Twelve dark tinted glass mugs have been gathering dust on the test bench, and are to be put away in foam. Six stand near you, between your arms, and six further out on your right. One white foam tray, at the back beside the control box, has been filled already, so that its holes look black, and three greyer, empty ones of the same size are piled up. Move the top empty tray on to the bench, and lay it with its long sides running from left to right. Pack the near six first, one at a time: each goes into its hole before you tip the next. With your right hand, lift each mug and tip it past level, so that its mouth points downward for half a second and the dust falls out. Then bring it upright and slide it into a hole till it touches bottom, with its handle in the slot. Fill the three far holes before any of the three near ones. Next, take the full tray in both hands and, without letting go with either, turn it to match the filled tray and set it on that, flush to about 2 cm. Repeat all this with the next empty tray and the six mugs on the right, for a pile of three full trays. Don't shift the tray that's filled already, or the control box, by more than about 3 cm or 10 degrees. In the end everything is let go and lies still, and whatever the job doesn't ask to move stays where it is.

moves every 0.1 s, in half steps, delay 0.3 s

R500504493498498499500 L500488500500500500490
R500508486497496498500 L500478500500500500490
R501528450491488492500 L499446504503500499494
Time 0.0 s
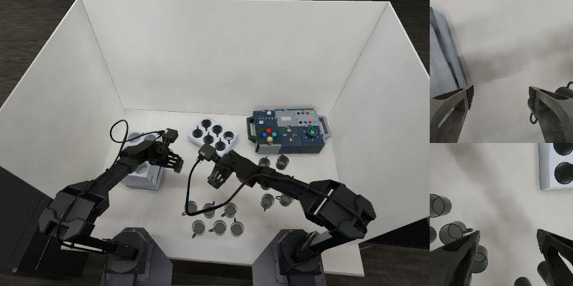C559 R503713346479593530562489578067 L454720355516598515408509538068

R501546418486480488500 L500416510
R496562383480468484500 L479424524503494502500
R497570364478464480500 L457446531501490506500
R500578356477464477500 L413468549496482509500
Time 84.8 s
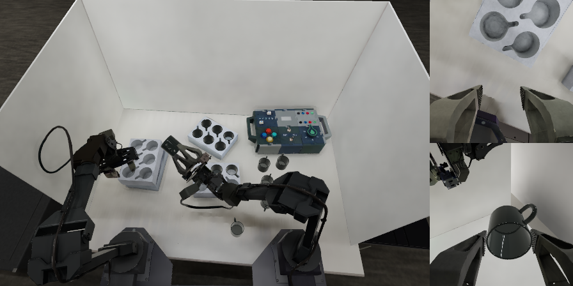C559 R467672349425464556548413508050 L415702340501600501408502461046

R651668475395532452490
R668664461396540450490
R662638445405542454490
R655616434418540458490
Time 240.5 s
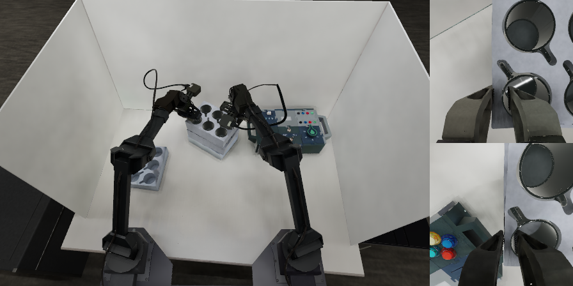C559 R523719407500600498416502554011 L471721418519595523418503557015

R492508504506504502490 L495500518511500498490
R492508502 L496506517509500497490
R493510500 L494510515508500498490
R492510502 L494510515507500500490
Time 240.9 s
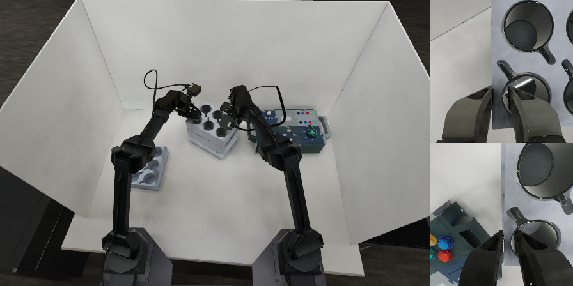C559 R523721408500600499416500555011 L472721419520595525418502557015

R490510500 L494510515507500500490
R490510500 L493510514507500500490
R490508500 L493510514507500500490
R490508500 L493510514
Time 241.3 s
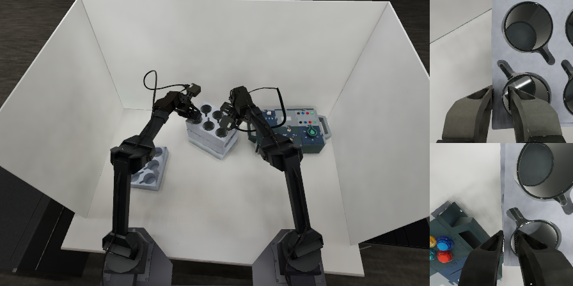C559 R523721408499600501417499555011 L472721419521594526418502557015

R490508500 L493510514
R490508500 L493510514
R490508500 L493510514
R490508500 L493510514
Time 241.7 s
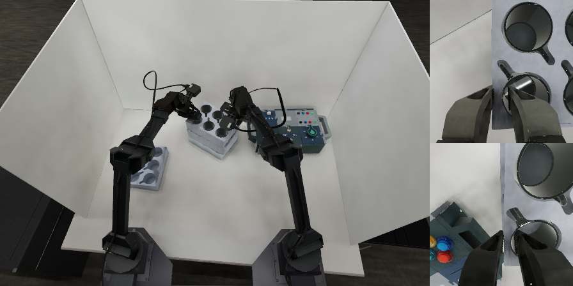C559 R523721408499600501417499555011 L472721419521594527418502557015

R490508500 L493510514
R490508500 L493510514
R490508500 L493510514
R490508500 L493510514
R490508500 L493510514
R490508500 L493510514
R490508500502502501526 L493510514504500501522
R490508500502502501526 L493510514504500501522
R491506499502500501519 L493508514504498501517
R483494496 L493492510
R482492495 L494492508
R483490496 L497490508
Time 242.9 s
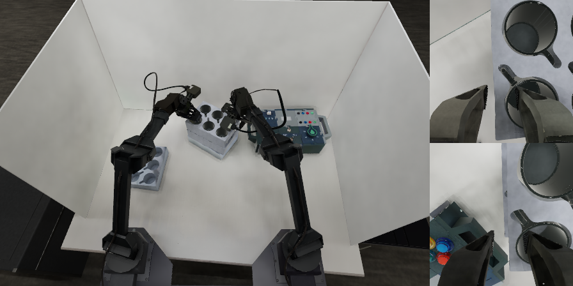C559 R524724408500600501417499556034 L472724420521594527418501557035

R483490496 L495490507
R488480496 L497480508
R488472496 L494470508
R490432498 L493432507
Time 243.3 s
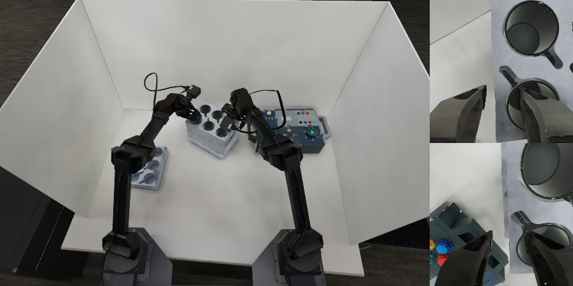C559 R524724408500600501418499557036 L471724420521594527418501557036

R489396502 L496394509
R495380487 L496366499502498501500
R500384471 L496352488501498503500
R511420435 L488376450489500512500
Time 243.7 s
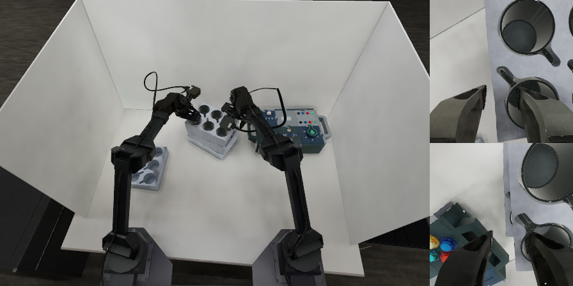C559 R524720407501600499418501557036 L470723418519595523418502558036

R522460401 L483398420482500519500
R521486403 L485428417482500519500
R519502413 L493446422483500517500
R508508447 L506452453494502508500
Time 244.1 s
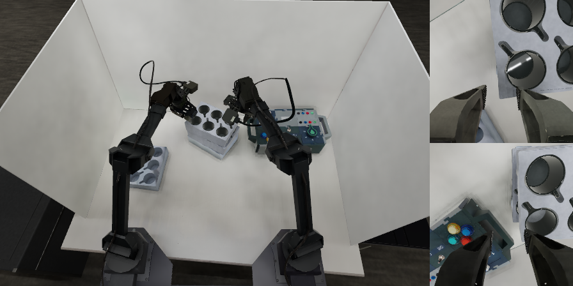C559 R527704400500600501418500557036 L465713411511599510418503557036

R499504473 L513452482
R494502488 L517450500511500498500
R492502494 L517450507512500496500
R491498496 L519450508512500496500
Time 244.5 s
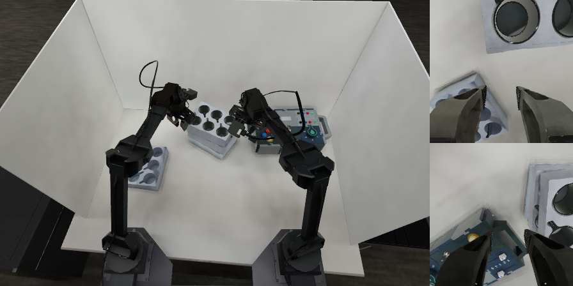C559 R531704387500600502418499557036 L461711398500600494418503557036

R491498496 L520450509513500495500
R491500496 L521450512515500496500
R491498499 L519456511513500495500
R496500499 L512470508509500497500
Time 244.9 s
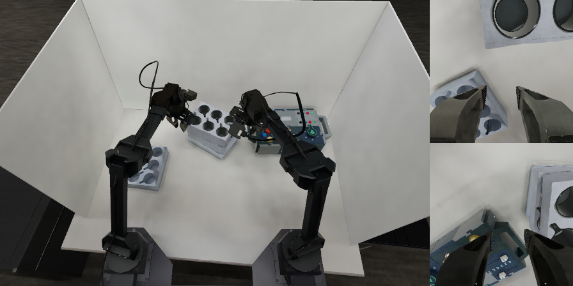C559 R531704387500600502418499557036 L460711397499600493418503557036

L505486503
L501494503
hold
hold
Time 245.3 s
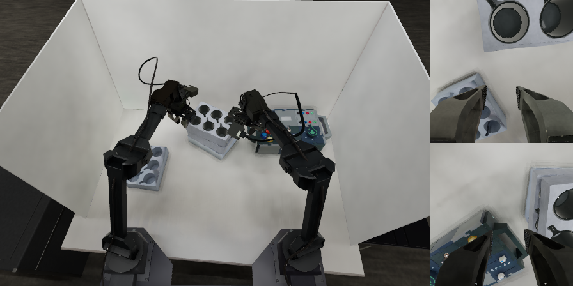C559 R530704387500600502417499556036 L463705398501600499418501557036

hold
hold
hold
hold
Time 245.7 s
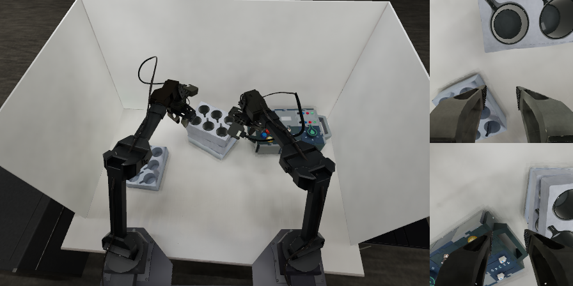C559 R530704386500600502417499556036 L463705399501600500418501557036

hold
hold
hold
hold
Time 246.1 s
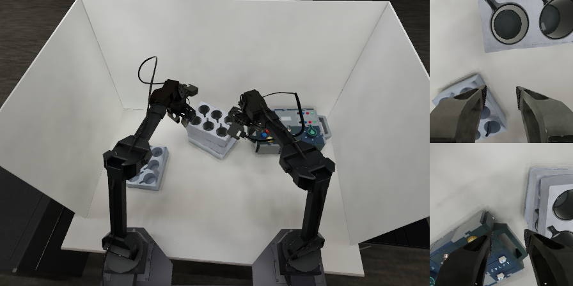C559 R530704386500600502417499556036 L463705399501600500418501557036

hold
hold
hold
hold
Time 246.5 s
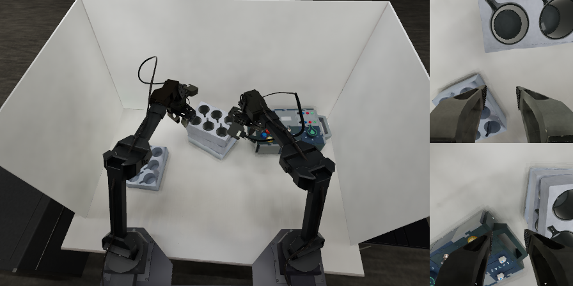C559 R530704386500600502417499556036 L463705399501600500418501557036

done
